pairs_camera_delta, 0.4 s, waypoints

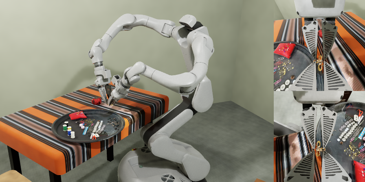R -188 70 1947, 25 97 2, -79 22 -58, 22. L -167 81 1921, -41 52 75, 79 -21 58, 22. Camera 826, 0 -94 -34

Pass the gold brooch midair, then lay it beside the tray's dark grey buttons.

R: rotation rx=+0.1 ry=+0.0 rz=+0.0 grip=+29 | L: position x=+1 y=+0 z=+1 rotation rx=+0.1 ry=+0.4 rz=+0.0 grip=-4
